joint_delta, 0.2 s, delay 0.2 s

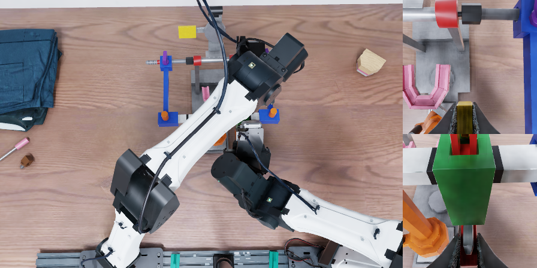R joints 56 81 37 -2 45 37, 282 -42 127, 86 2 -51, 1 -100 -1, 12. L joints -46 119 119 -70 -20 -41, 376 -42 203, 47 3 -88, 1 -100 -3, 11. Camera 22 55 891, 33 0 -94, -1 -100 0

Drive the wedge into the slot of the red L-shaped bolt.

R501500500500500500488 L484485465503482476489
